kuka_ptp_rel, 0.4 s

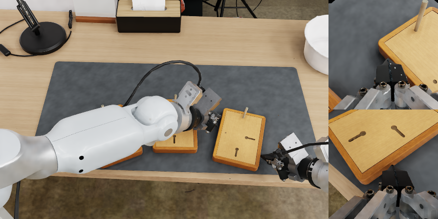R joints 19 20 -74 103 79 -16 -4, 558 -231 18, 59 45 -67, 61 -79 0, 0. L joints -21 -72 75 -68 -91 20 -2, 685 -125 21, 50 -59 -64, -76 -65 0, 0. Camera 78 17 841, 61 2 -79, 3 -100 0

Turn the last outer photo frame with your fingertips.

R: PTP_REL {A1 -1.33, A2 -0.29, A3 0.05, A4 2.98, A5 1.47, A6 1.92, A7 5.34}
L: PTP_REL {A1 0.06, A2 -1.23, A3 -0.12, A4 1.56, A5 -0.06, A6 0.20, A7 0.38}
